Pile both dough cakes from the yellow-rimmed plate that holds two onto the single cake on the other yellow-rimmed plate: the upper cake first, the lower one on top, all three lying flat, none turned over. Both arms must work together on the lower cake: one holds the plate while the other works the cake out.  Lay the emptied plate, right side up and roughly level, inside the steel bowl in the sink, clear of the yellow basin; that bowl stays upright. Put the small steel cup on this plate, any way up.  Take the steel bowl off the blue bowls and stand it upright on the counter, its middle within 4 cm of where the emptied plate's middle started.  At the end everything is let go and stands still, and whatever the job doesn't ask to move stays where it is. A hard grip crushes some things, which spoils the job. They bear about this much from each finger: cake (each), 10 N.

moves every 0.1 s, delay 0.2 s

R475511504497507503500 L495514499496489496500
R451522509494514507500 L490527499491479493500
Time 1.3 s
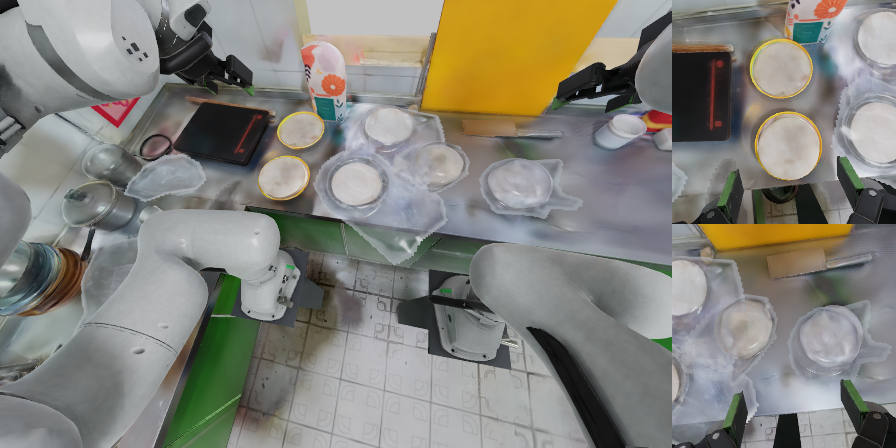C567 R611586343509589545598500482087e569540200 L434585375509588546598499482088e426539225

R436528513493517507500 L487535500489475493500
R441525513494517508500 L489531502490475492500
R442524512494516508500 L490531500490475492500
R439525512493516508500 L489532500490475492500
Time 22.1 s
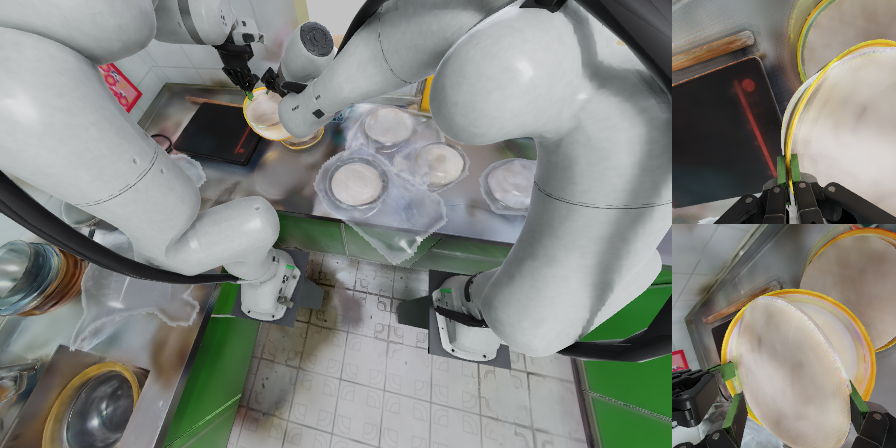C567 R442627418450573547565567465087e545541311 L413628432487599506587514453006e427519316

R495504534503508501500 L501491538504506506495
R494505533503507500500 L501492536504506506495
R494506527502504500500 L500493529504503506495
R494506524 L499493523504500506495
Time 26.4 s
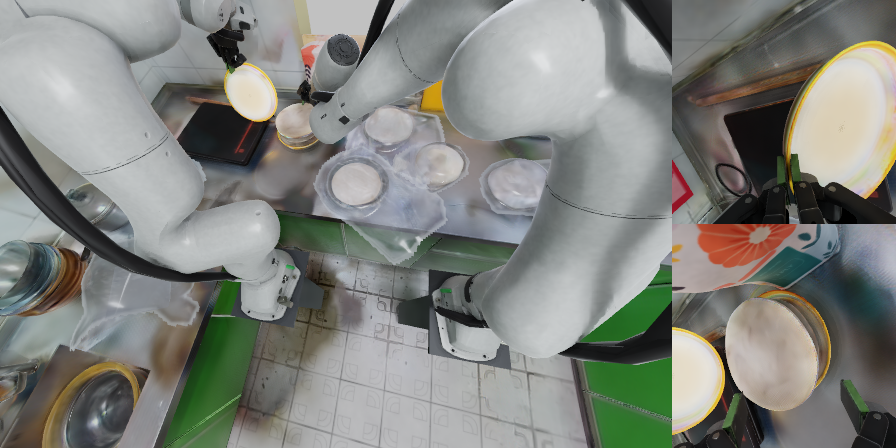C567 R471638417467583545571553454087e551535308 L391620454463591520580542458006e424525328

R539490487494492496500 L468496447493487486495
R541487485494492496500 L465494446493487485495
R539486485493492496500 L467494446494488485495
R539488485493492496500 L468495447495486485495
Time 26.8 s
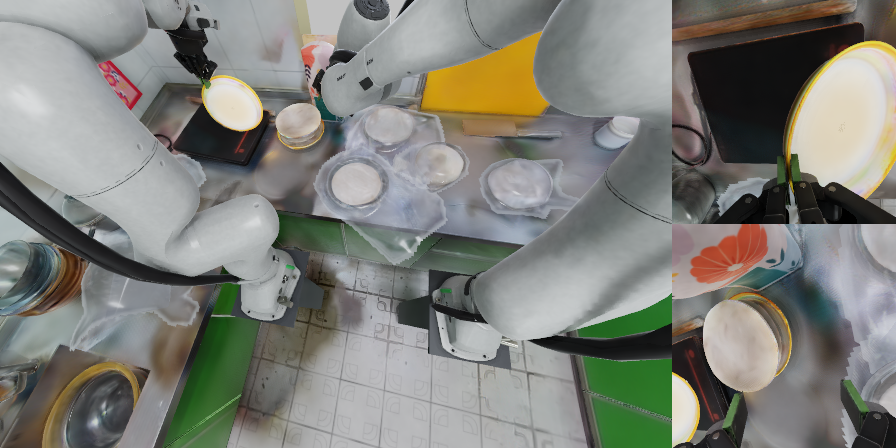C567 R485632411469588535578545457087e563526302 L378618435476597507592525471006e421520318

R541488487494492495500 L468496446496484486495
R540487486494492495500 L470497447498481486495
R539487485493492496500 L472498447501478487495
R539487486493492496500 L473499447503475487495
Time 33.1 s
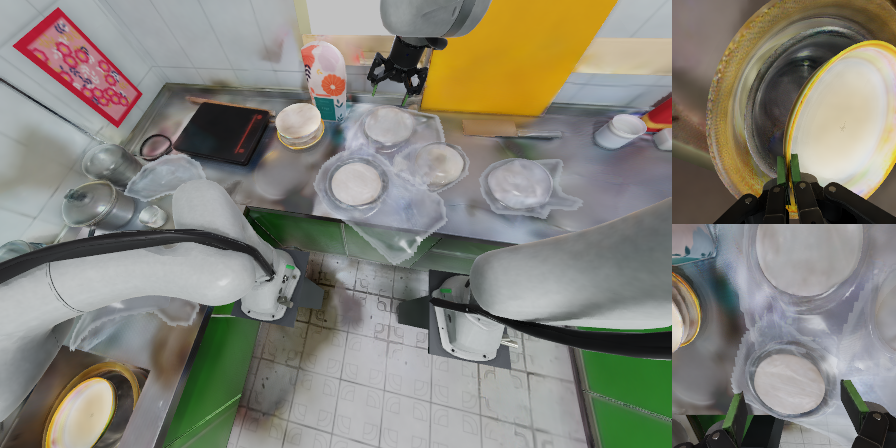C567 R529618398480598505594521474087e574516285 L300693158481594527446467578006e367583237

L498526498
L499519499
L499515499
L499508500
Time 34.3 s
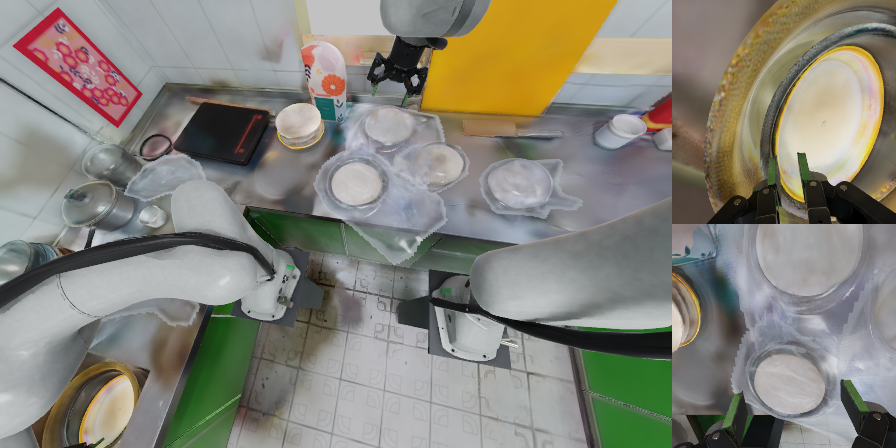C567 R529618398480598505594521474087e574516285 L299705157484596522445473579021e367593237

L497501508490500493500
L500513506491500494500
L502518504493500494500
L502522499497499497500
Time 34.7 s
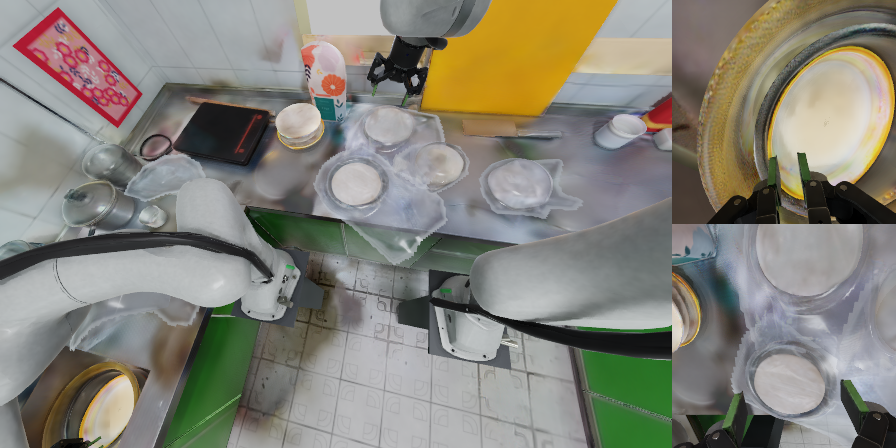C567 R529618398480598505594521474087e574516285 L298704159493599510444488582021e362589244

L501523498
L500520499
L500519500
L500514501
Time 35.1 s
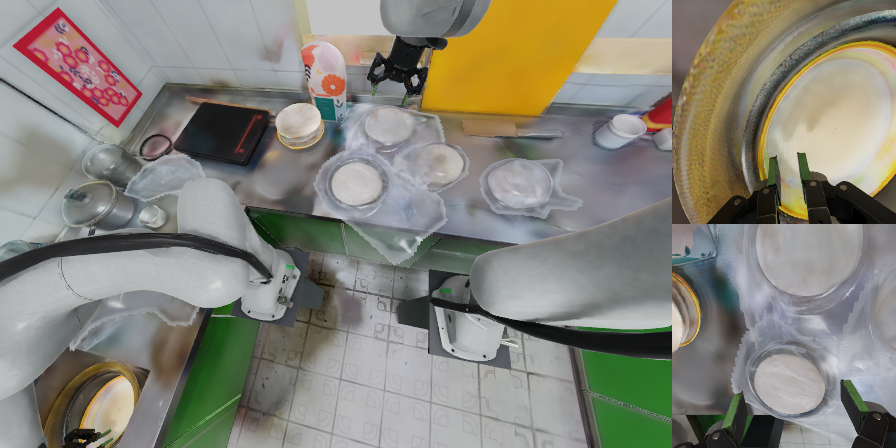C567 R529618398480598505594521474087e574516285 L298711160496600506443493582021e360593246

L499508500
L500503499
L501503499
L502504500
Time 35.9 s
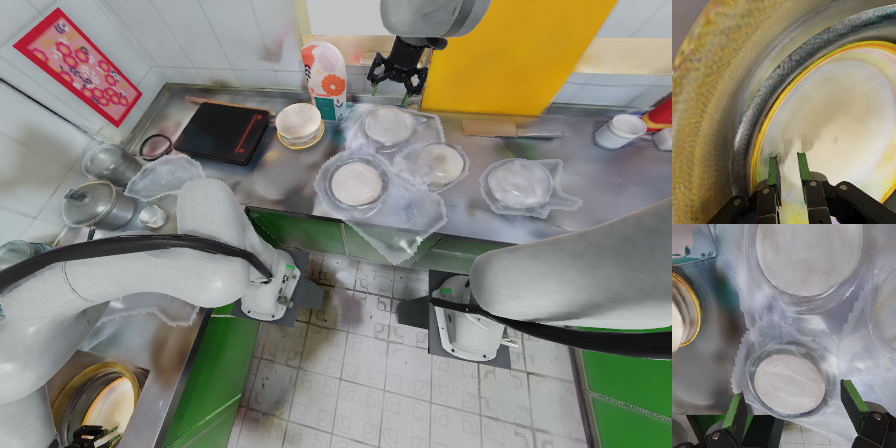C567 R529618398480598505594521474087e574516285 L298715160497600506443493582021e361597245

hold
hold
hold
hold
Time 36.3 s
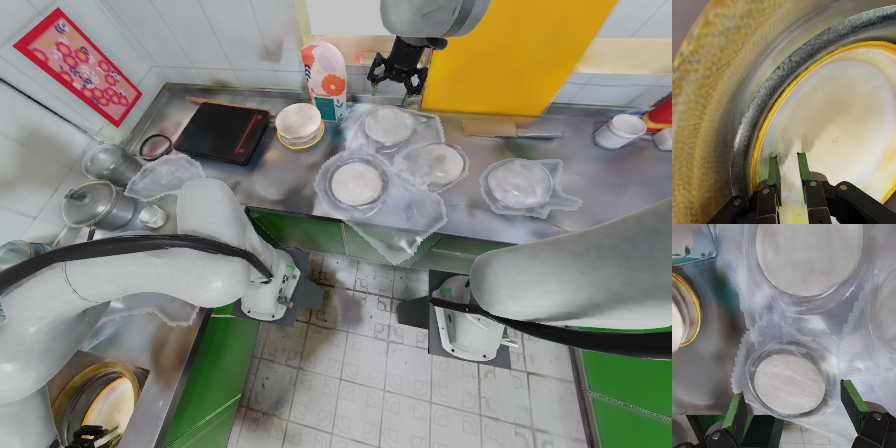C567 R529618398480598505594521474087e574516285 L298715160496600506443493582021e361596245

hold
L499490498499505499500
L497480496498510499500
L499473495498507498500
L504474495498502498500
L506488496
L504496498498500499500
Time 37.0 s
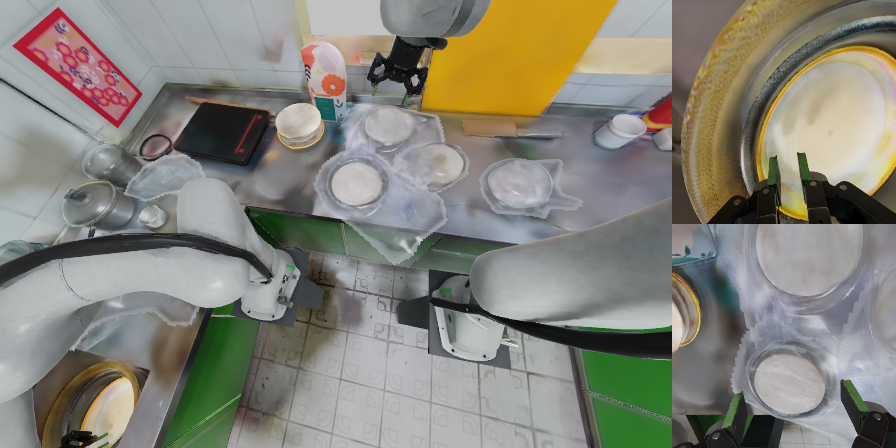C567 R529618398480598505594521474087e574516285 L296709159498600504450495587021e361594245

L502507500497500499500
L501512500497500498500
L500515502
L499515500
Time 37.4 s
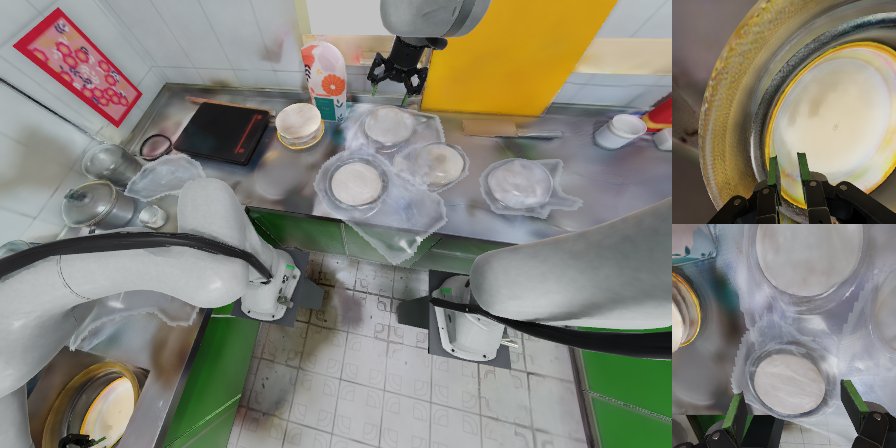C567 R529618398480598505594521474087e574516285 L298707158500600501450499587021e360592247

L499512499
L499513500
L499509500
L499505500
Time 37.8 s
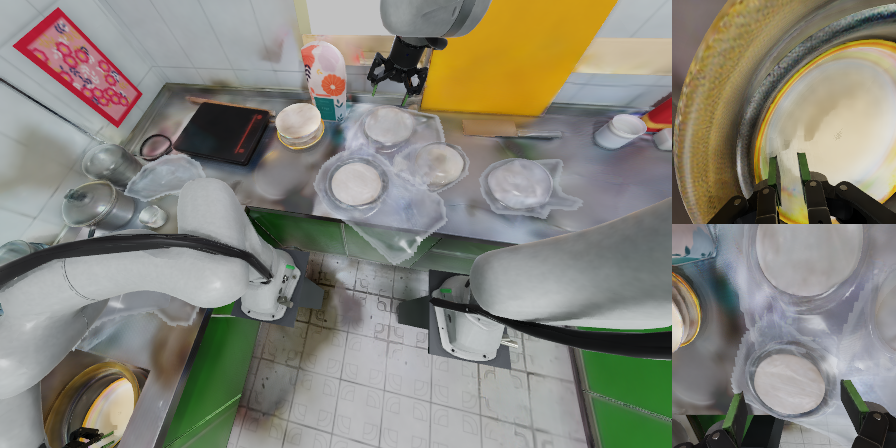C567 R529618398480598505594521474087e574516285 L298712158501600501450500587021e360596246

hold
hold
hold
hold
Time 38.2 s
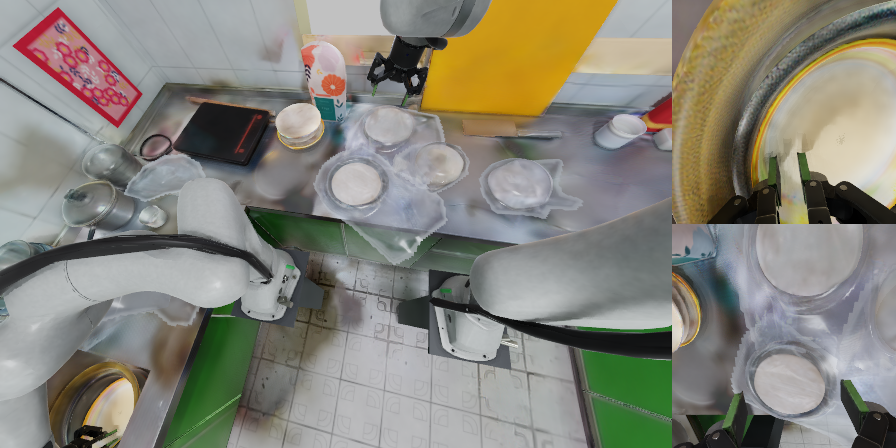C567 R529618398480598505594521474087e574516285 L298715158501600500450500587021e361598246

L498501502499501500500
L497503504498502500500
L497504504
L499505503499501499500
L500505501499500499500
L499506502
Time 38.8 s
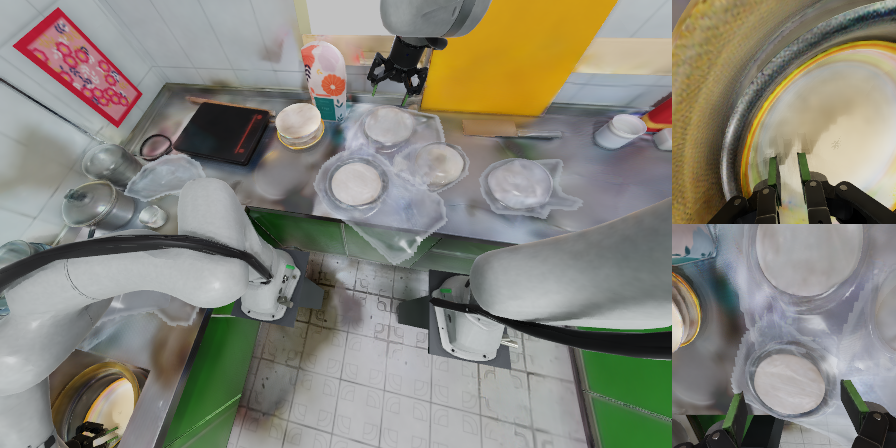C567 R529618398480598505594521474087e574516285 L297716160501600498452502588021e360598247

L499505502
L499505502498500499500
L499506502
L499506502498500499500
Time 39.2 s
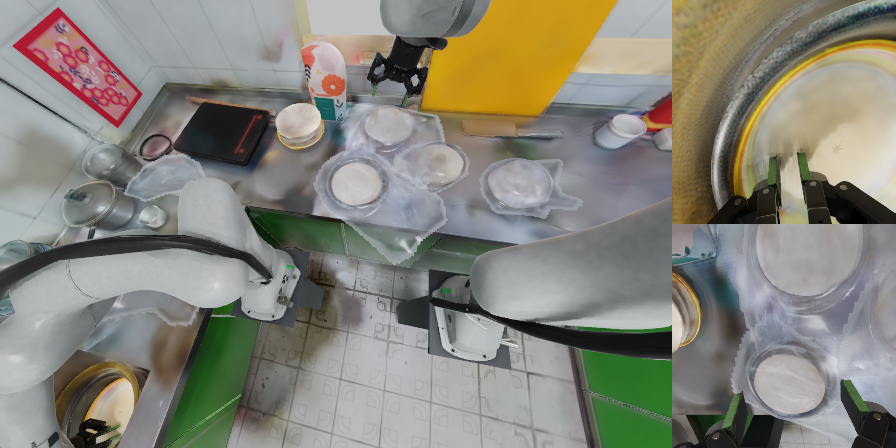C567 R529618398480598505594521474087e574516285 L296718160502600498452503588021e360600248

L500506502
L500505502
L500505502e502500496
L500503501e502499496
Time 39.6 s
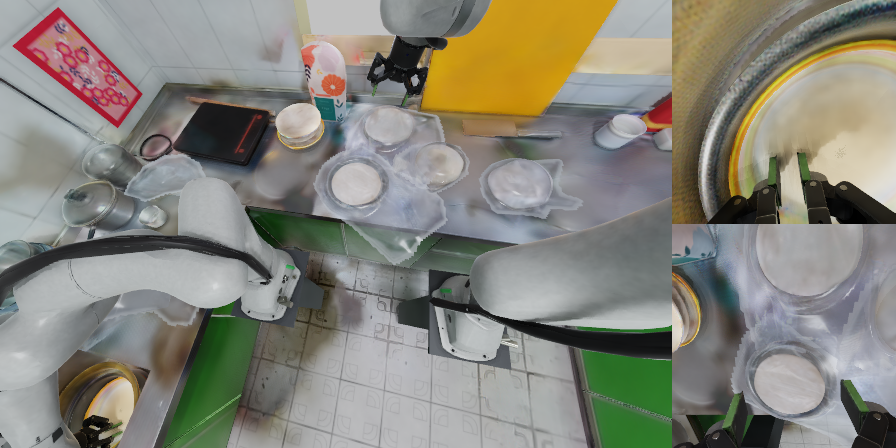C567 R529618398480598505594521474087e574516285 L296720161502600496452505588021e359601249

hold
hold
hold
hold
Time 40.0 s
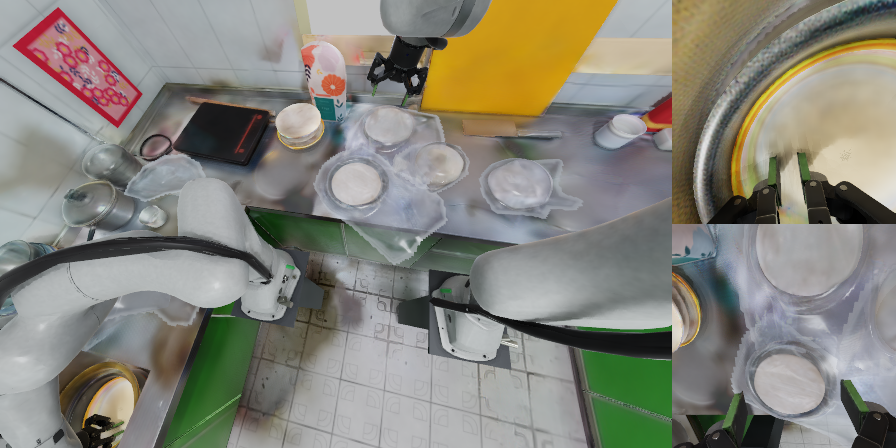C567 R529618398480598505594521474087e574516285 L296721161503600495452505588021e360601248

hold
hold
L502480498503500501500
L503460496506500503500
L504446495507501503500
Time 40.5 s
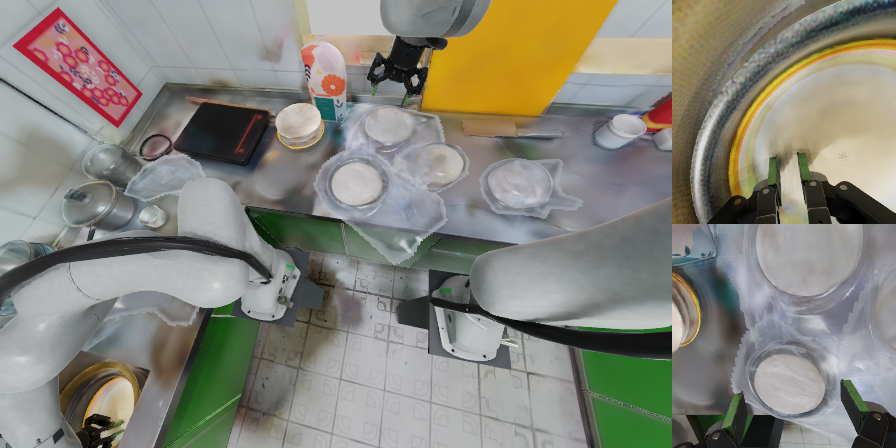C567 R529618398480598505594521474087e574516285 L296720162502600496452505588021e360599248

L505449497507501503500
L510455516504507500500
L516452530502513498500
L521446545499517495500
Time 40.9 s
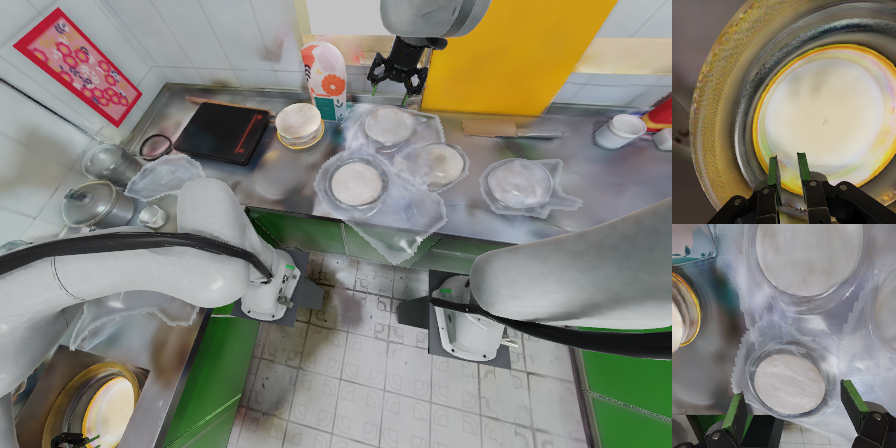C567 R529618398480598505594521474087e574516285 L297700160498600505454495589021e361584248

L522446548498519495500
L524449547498519495500e515437541
L524449546499519495500e523441536
L518450546501522494510
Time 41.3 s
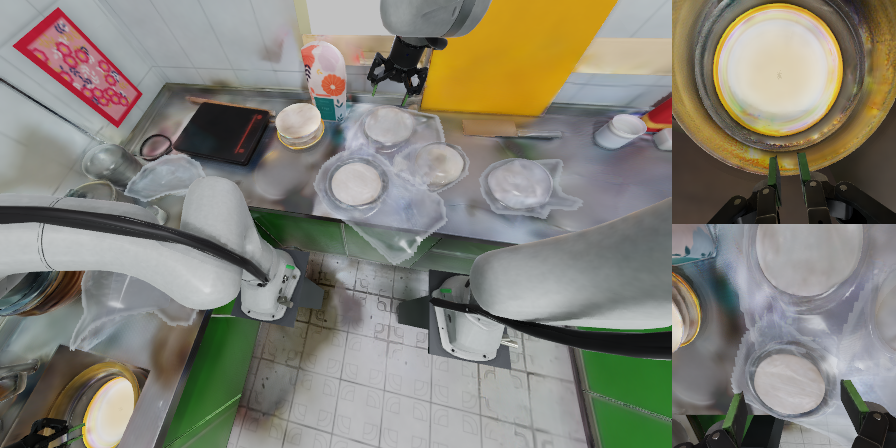C567 R529618398480598505594521474087e574516285 L304678178505600505478496598021e362560263

L512452548504525494510
L504457549507529494508
L500459549510532494500
L497460550511533494500
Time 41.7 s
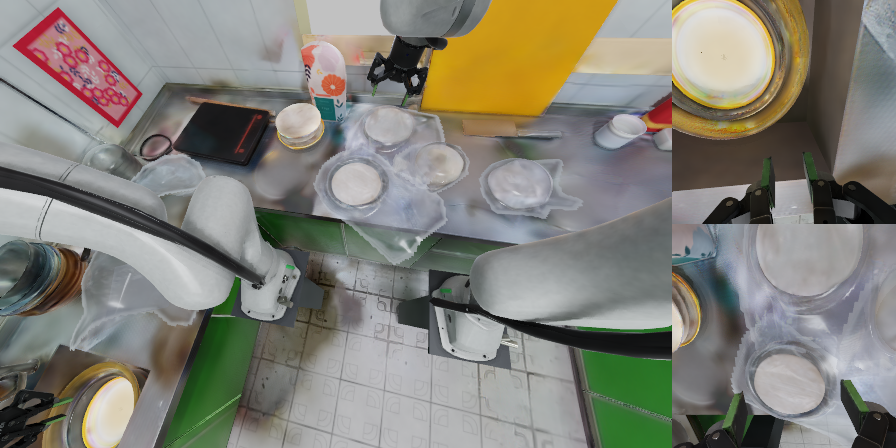C567 R529618398480598505594521474087e574516285 L310660195513599505508494600031e371541274

L495462550511534493500
L494468554509530494500
L494474557507526495500
L495487562503521498500
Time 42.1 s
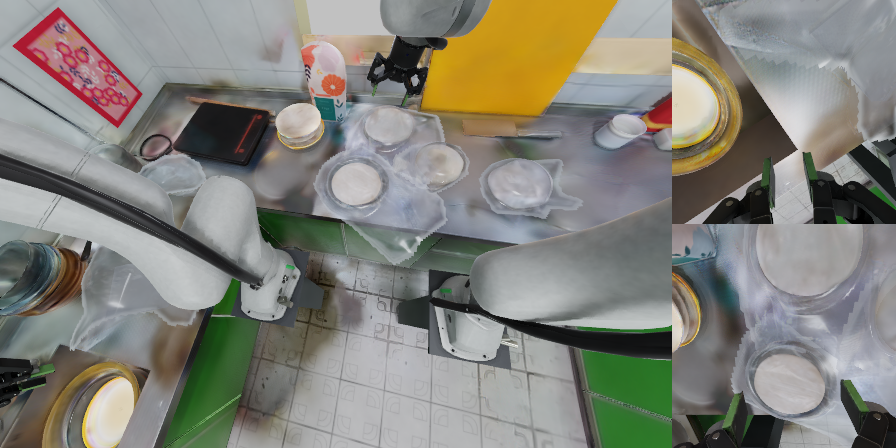C567 R529618398480598505594521474087e574516285 L309642220527595512557474578031e379532280

L497495566500516499500
L498502569498513501500
L496503569497513501500
L496502569497513501500
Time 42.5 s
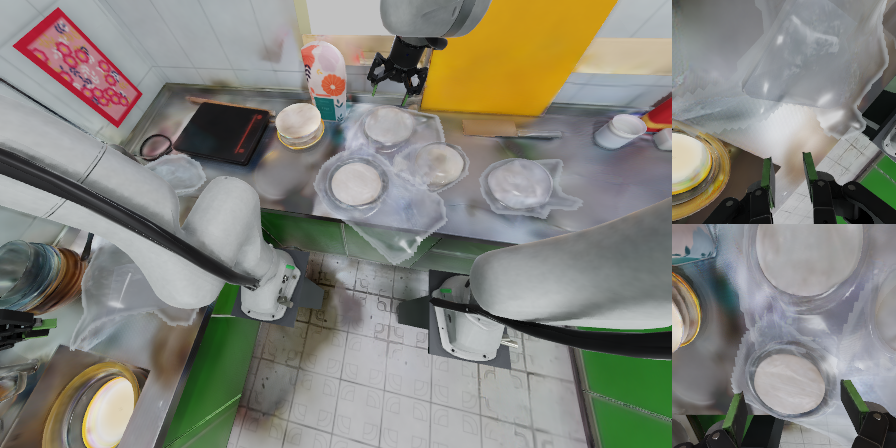C567 R529618398480598505594521474087e574516285 L307637247534594507576468557031e385527286

L495502569497512501500
L495502568498512501500
L495502568498512501500
L495502569498512502500
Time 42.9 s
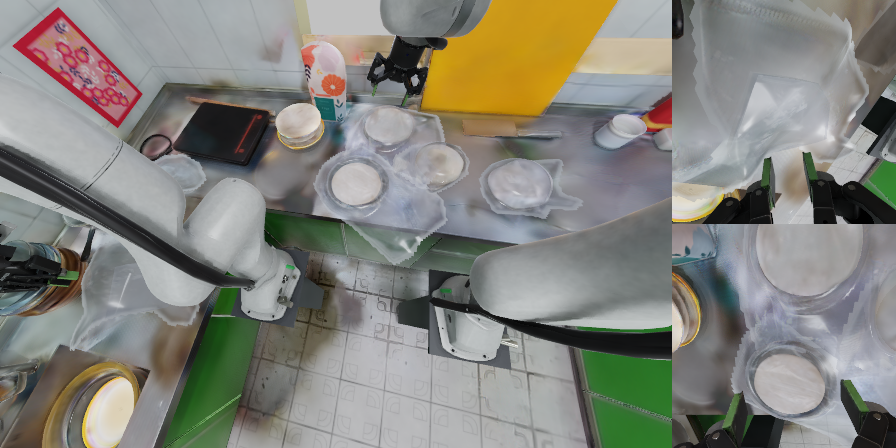C567 R529618398480598505594521474087e574516285 L306637277533594498586470542031e391524294

L494502569498512502500
L500506564498510504500
L505510560499509506500
L517518554500506512500
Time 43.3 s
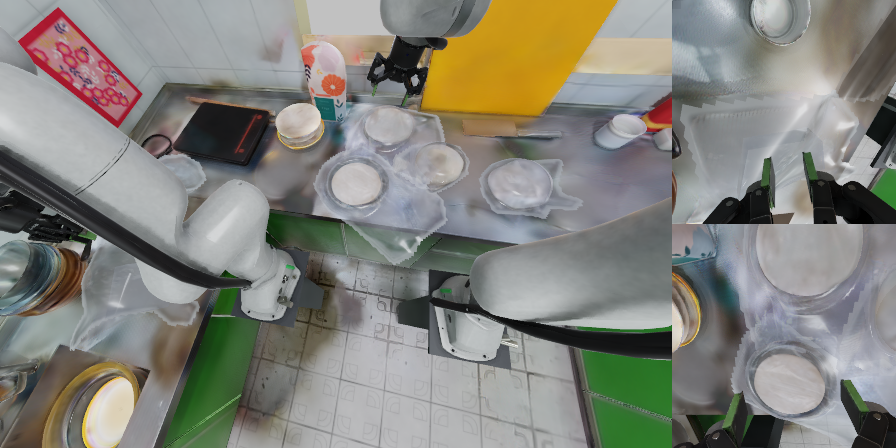C567 R529618398480598505594521474087e574516285 L305638307530595491593473526031e394524301

L525521549502503516500
L531524544503502518500
L530526543503502518500
L518529530503501515500
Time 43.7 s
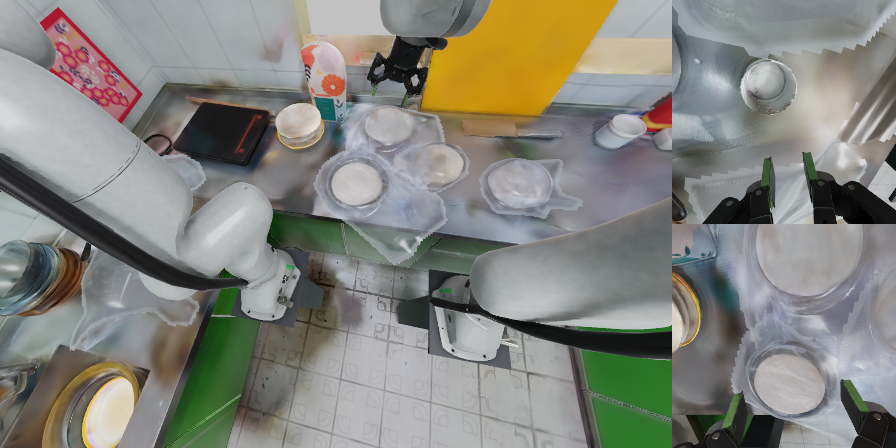C567 R529618398480598505594521474087e574516285 L311644328516598489597486519031e400521304

L509531518503501512500
L497532502504500510500
L494534501504500509500
L495521500502500505500
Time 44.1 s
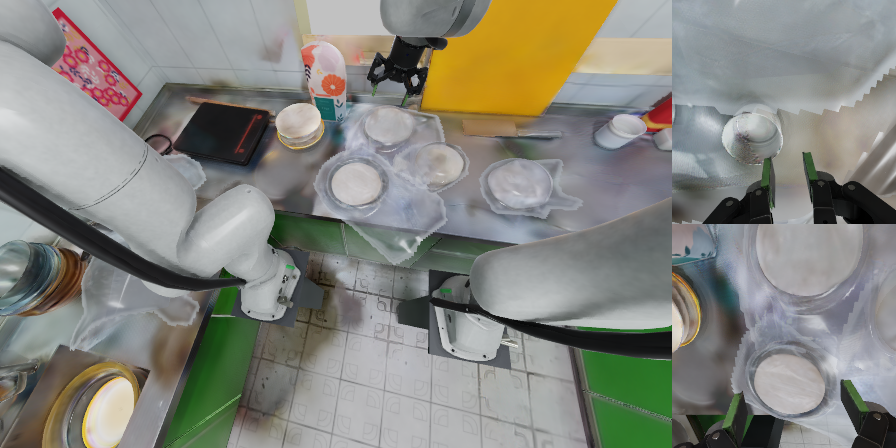C567 R529618398480598505594521474087e574516285 L320657341494600495598507516031e406519304

L496507501
L497495503
L500497501
hold
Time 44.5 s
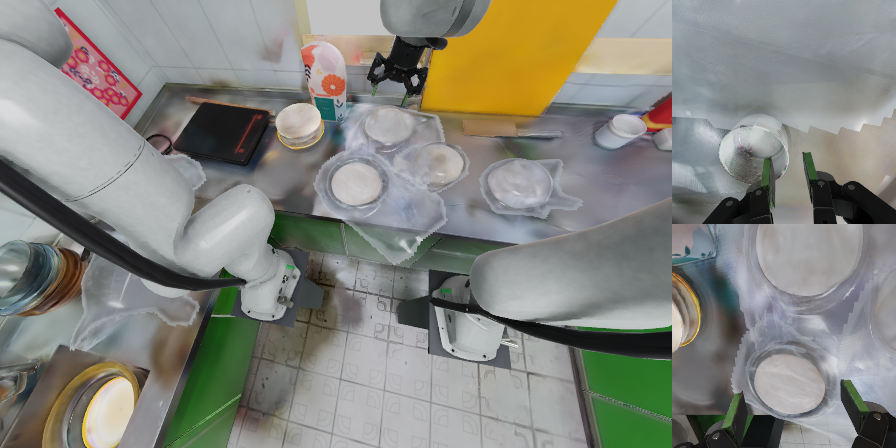C567 R529618398480598505594521474087e574516285 L318665341488599497598512516031e403521307

hold
hold
hold
hold
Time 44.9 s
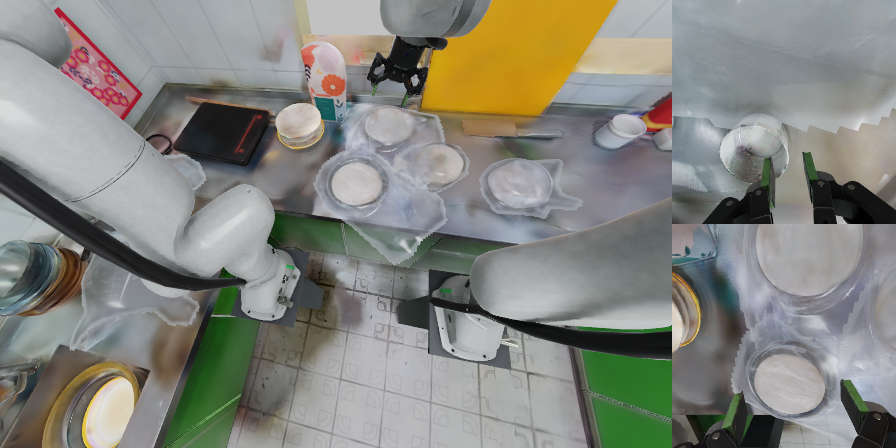C567 R529618398480598505594521474087e574516285 L319664341488599497598512516031e403521307

L499507497
L498515494
L497519495
L496517499
L497512502
L497513500
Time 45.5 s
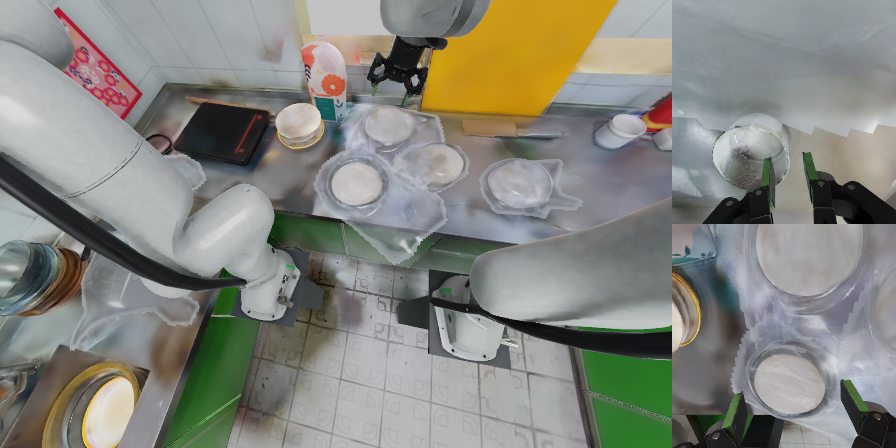C567 R529618398480598505594521474087e574516285 L318669339488599497598512516031e400523309

L498511499
L498507500
L498502501501500500470
L498502500501500500470
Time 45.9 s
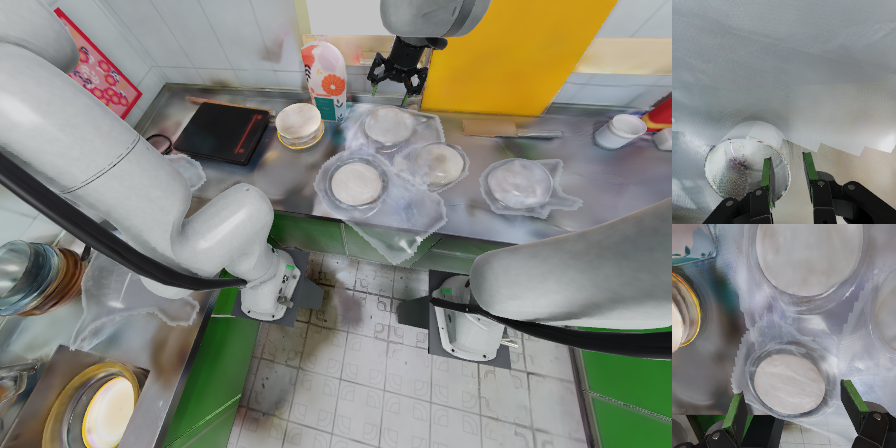C567 R529618398480598505594521474087e574516285 L318674339488599497598512516031e398525311

L499502500500500500473
L499502500500500500483
L499501500500500500493
hold
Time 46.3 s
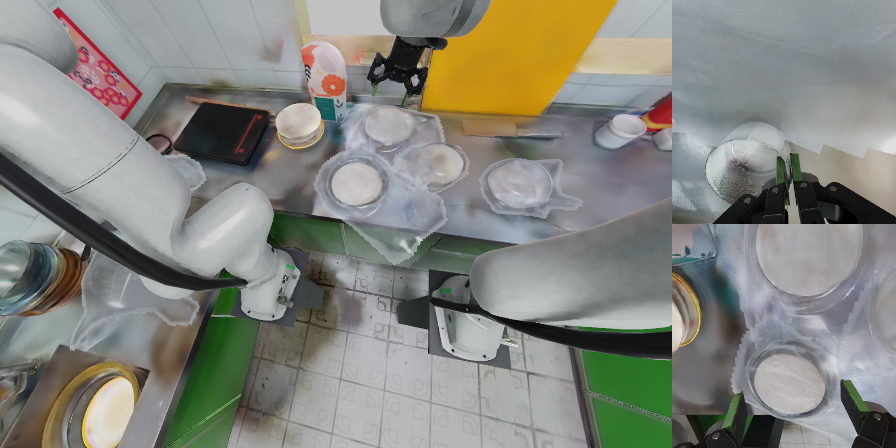C567 R529618398480598505594521474087e574516285 L317674339488599498598512517005e397525311

hold
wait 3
L504489496
L508478491
L517459491498500496498
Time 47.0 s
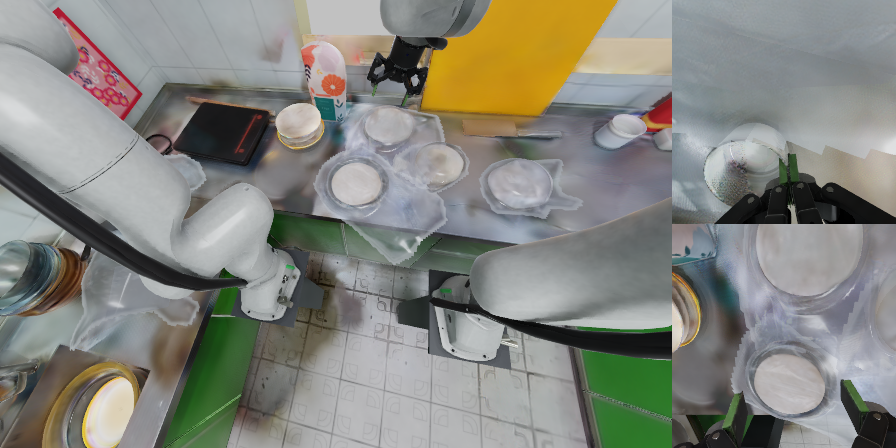C567 R529618398480598505594521474087e574516285 L317674339488599498598512517003e398524310

L522449494496500492498
L521444498494500488498
L518444497493499487498
L497453480494496486498
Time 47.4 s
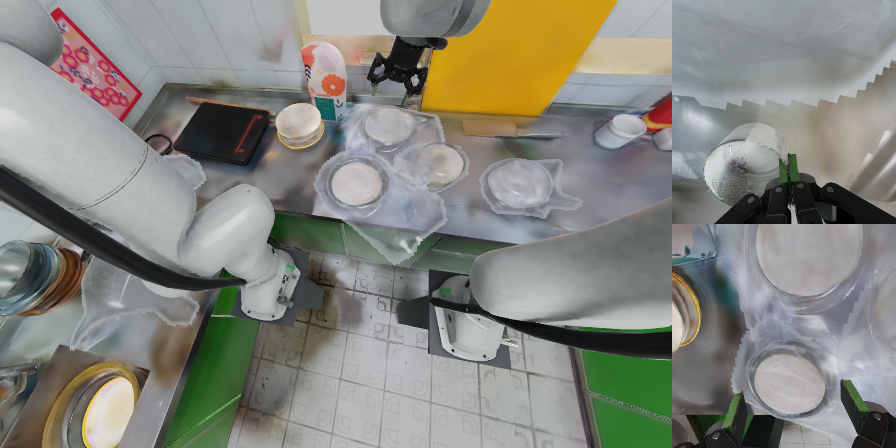C567 R529618398480598505594521474087e574516285 L323658337495600495599506516003e407518302

L477459465495494485498
L461469449497494485498
L460471450498494486498
L471478446500494490498
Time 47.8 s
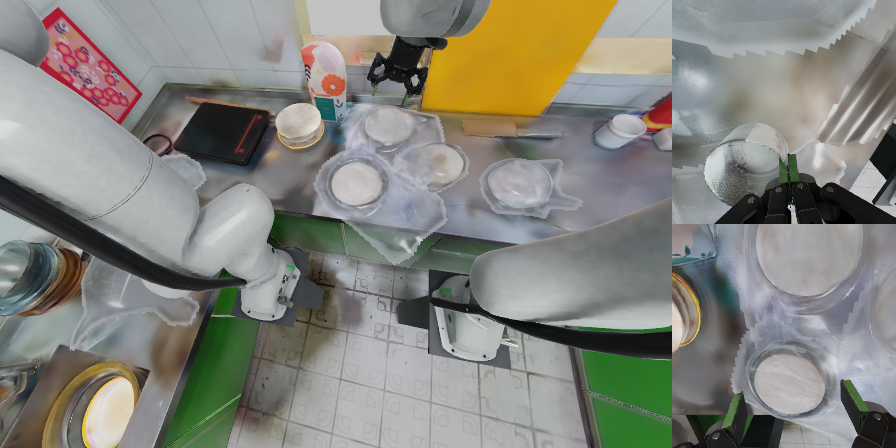C567 R529618398480598505594521474087e574516285 L320640326515598488597487522003e409517297

L480483438502495492498
L495492430504496497498
L502497428505497499498
L508500427506497501498
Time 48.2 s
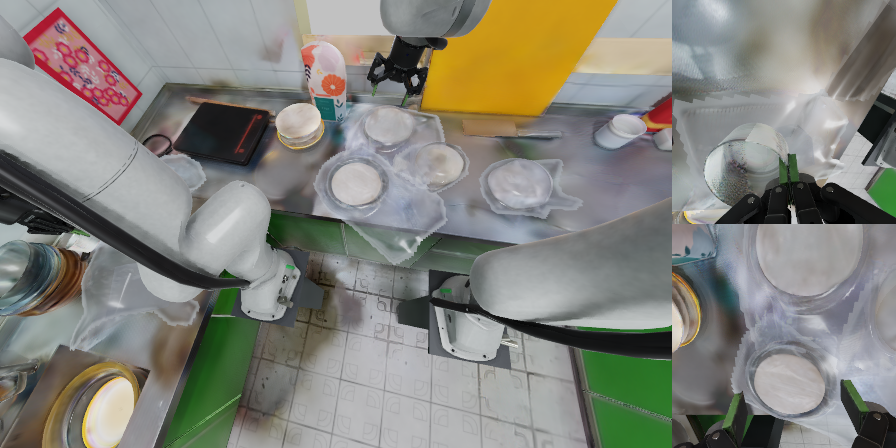C567 R529618398480598505594521474087e574516285 L308632302529595490592475530003e399520297

L508500426507497501498
L507500427507497501498
L506500428506497501498
L505501427506497501498
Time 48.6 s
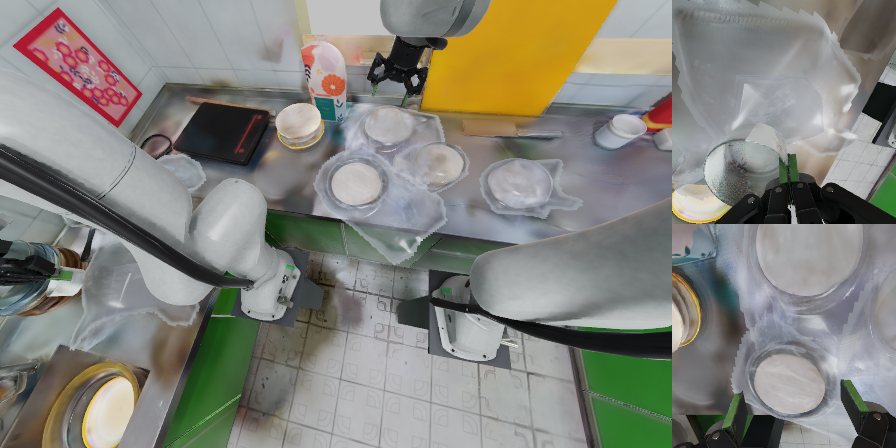C567 R529618398480598505594521474087e574516285 L310632271529596500591472532003e399519289

L505500427506497501498
L505503428506497501498
L503505430505497501498
L498518435502498504498
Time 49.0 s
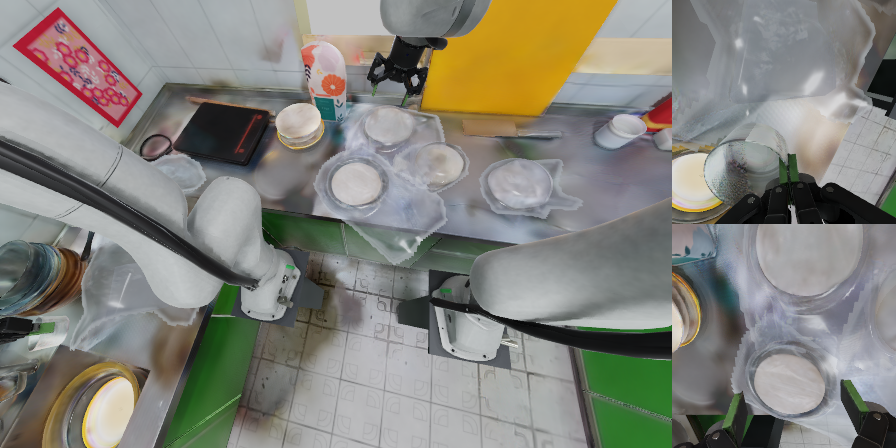C567 R529618398480598505594521474087e574516285 L313633240527596510590472534003e394522283

L494528439499498506498
L490541445496498510498
L488547446495498511498
L487551446495499512498
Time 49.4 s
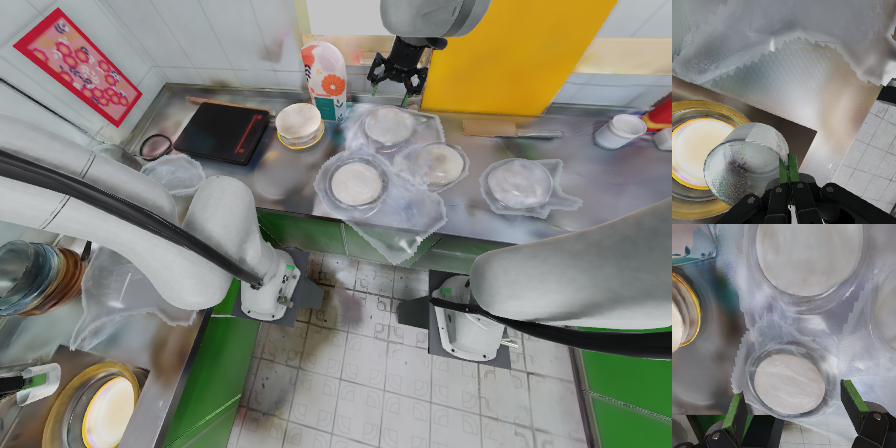C567 R529618398480598505594521474087e574516285 L312640216521597512590476536003e384528277

L488551448495499512498
L486552455495499511498
L486554463495499510498
L484558477495499508498
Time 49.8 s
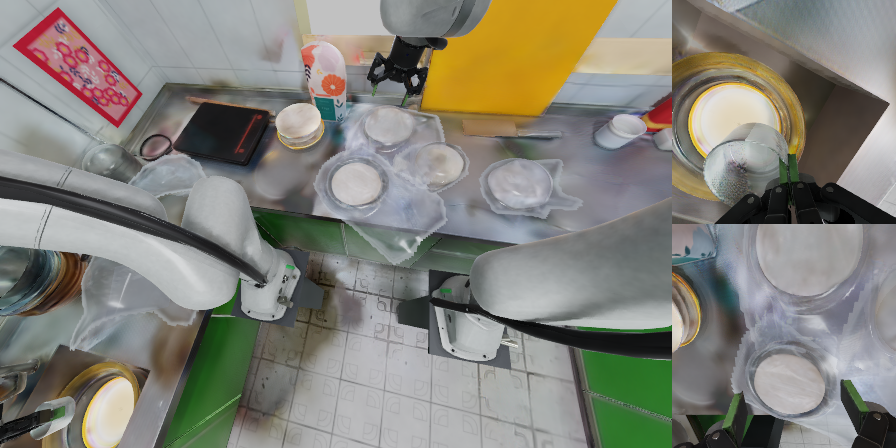C567 R529618398480598505594521474087e574516285 L307663191503600504592496539003e373541268

L484560483496500507498
L486558490497500505498
L487555490497500505498
L491548494498500503498
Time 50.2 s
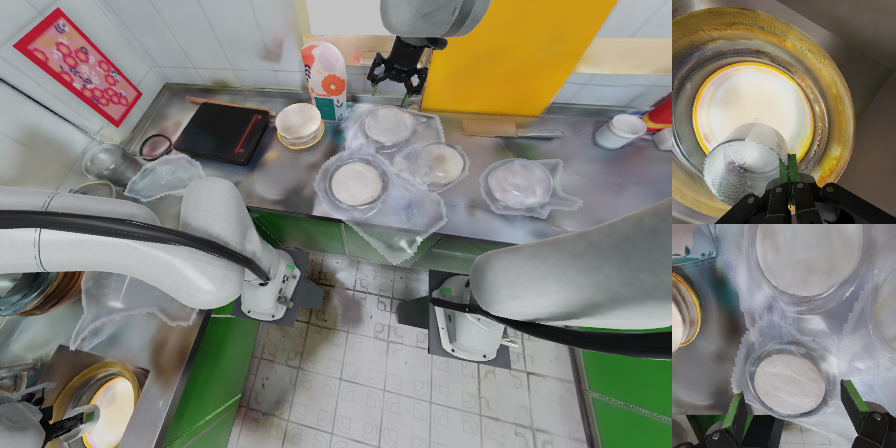C567 R529618398480598505594521474087e574516285 L302688181493600498591508540003e365556260

L494542497
L496530499
L497523498
L498514499
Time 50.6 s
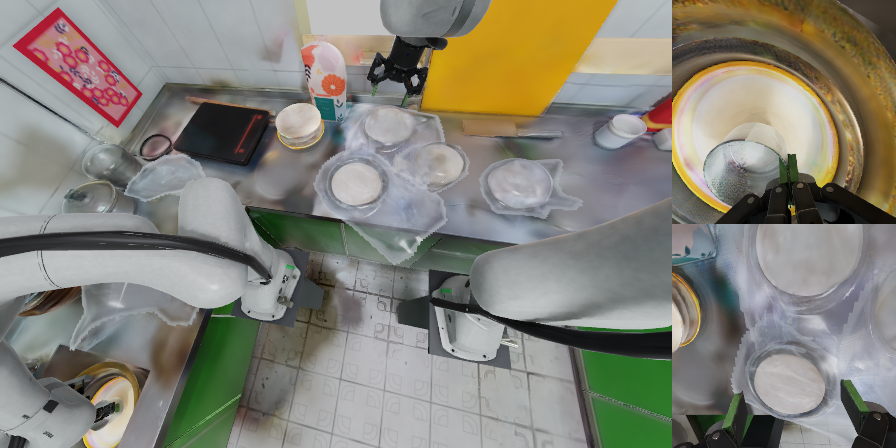C567 R529618398480598505594521474087e574516285 L299707180490599495591511540003e360569255

L497509499
L498502499
hold
hold
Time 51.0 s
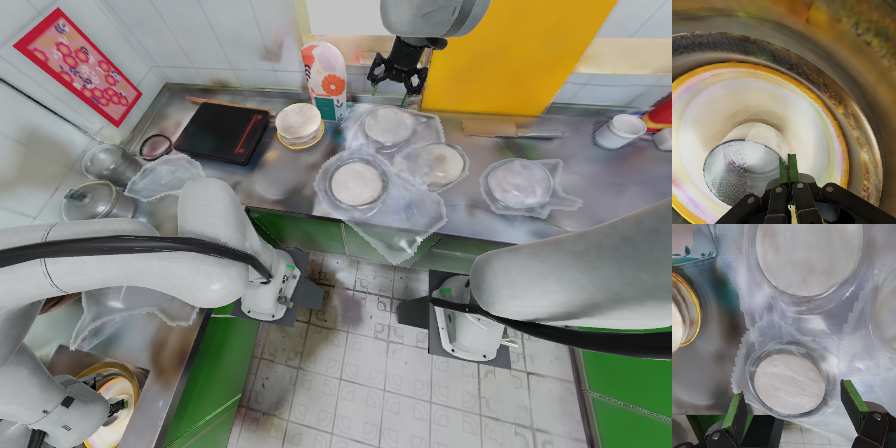C567 R529618398480598505594521474087e574516285 L299715179489599495591512540003e359575253

hold
L499499500500500501526
L500499500500500501526
L500495500500500500524
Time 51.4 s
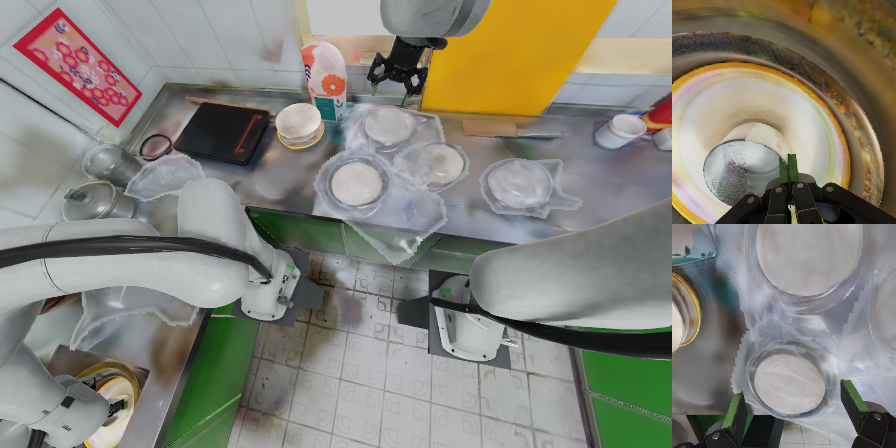C567 R529618398480598505594521474087e574516285 L299715179489599495591512540004e359575253

L501490501500500500514
L503472502
L506458503
L509443510500501498500
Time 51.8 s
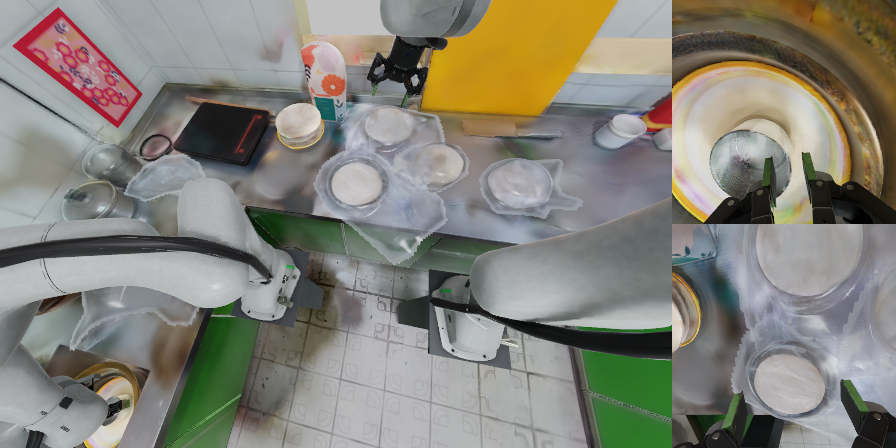C567 R529618398480598505594521474087e574516285 L298714179488599495591513540029e360574253

L511440517
L514438522501501497500
L515435524501501497500
L514433525501501497500
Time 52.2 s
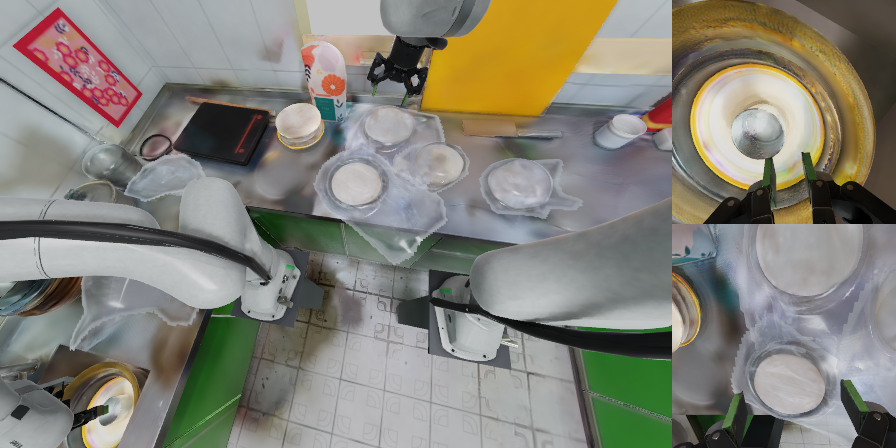C567 R529618398480598505594521474087e574516285 L301690183489599496592512538029e365555260

L511435528501502497500
L506440534501503497500
L502442536500503497500
L496444541500503498500
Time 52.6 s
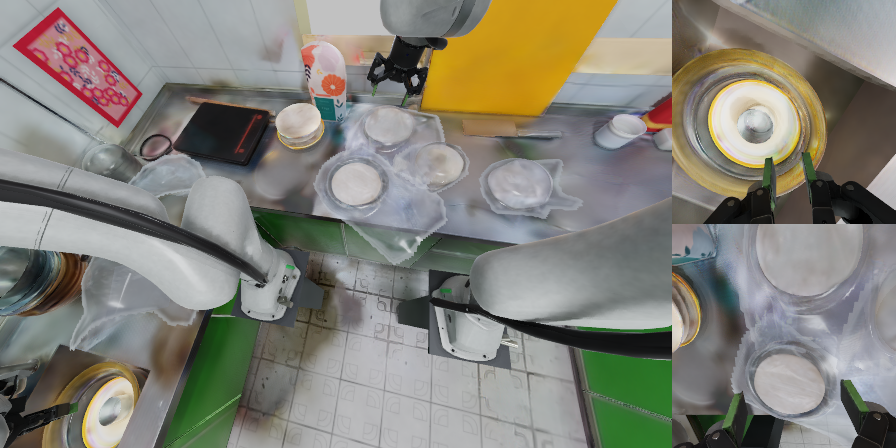C567 R529618398480598505594521474087e574516285 L305663193492600498593508535029e377536270

L494446544500503498500
L493447544500504498500
L493447545500504498500
L490453546500504499500
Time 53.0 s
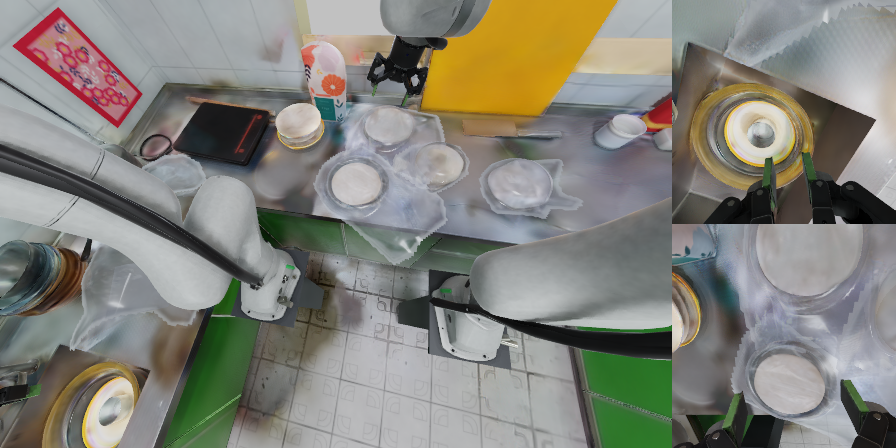C567 R529618398480598505594521474087e574516285 L302640210494600498595506530029e391524278

L488460547500505500500
L483475550500506502500
L480485554500506505500
L477494556499507506500
